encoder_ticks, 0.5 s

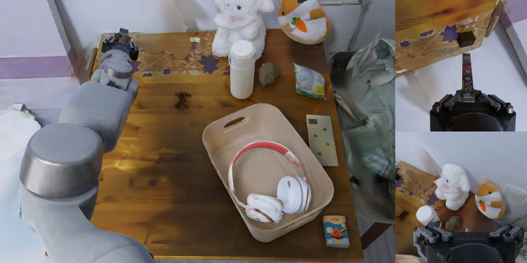R joints -117 -57 66 89 146 -28 22, 665 -216 333, 56 9 -83, 16 -99 -1, 102. L joints -7 -66 89 -38 93 8 9, 890 222 165, 92 -15 -36, 29 87 39, 20. Camera 65 199 878, 53 -10 -84, -29 -95 -8
719,1395,2799,3061,3713,1724,2297,102,1964,1295,3059,1617,3104,2140,2151,20

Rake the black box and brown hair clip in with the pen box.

719,1395,2799,3061,3713,1724,2297,102,1972,1279,3060,1652,3107,2144,2144,13
